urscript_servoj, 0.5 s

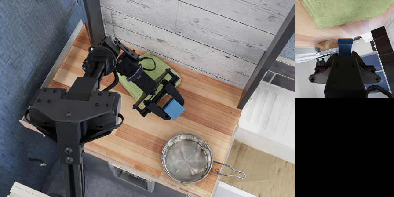R joints 22 36 8 -48 88 -18, 313 -6 69, -16 -88 -45, 91 -31 28, 30. Camera 65 -77 770, 32 16 -93, 44 -90 0
servoj([0.3773, 0.6358, 0.1430, -0.8357, 1.5370, -0.3168])
rq_move(103)

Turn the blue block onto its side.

servoj([0.4987, 0.7031, 0.2426, -0.9884, 1.6064, -0.4269])
rq_move(255)
